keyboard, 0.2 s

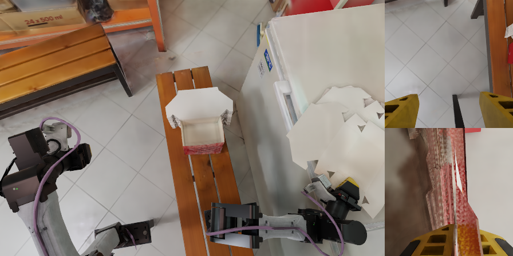R 483 770 66, 57 11 81, 8 -99 8, 2. L -351 717 147, -7 89 46, 99 -1 16, 56. Camera 1222, 0 96 29, 100 0 0

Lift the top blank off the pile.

R> a6 r28 s3 j2 x1 L> x42
